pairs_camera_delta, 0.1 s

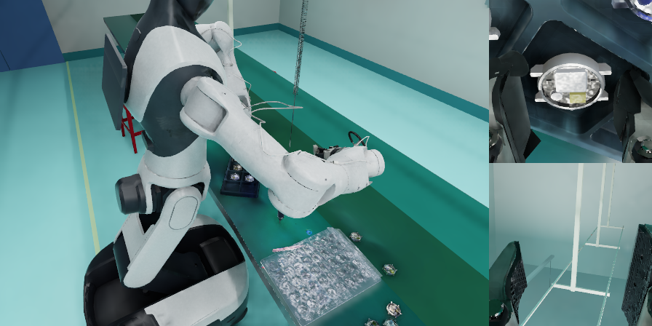R 281 -44 1068, -19 -19 96, -97 21 -15, 55. L -25 -28 1420, 1 78 62, 46 55 -69, 44. Camera 886, 0 -78 -62

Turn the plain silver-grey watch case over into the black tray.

R: position x=+0 y=+0 z=+0 rotation rx=+0.0 ry=-0.1 rz=+0.0 grip=+1 | L: position x=-2 y=-3 z=-2 rotation rx=-0.2 ry=-0.1 rz=+0.0 grip=-1
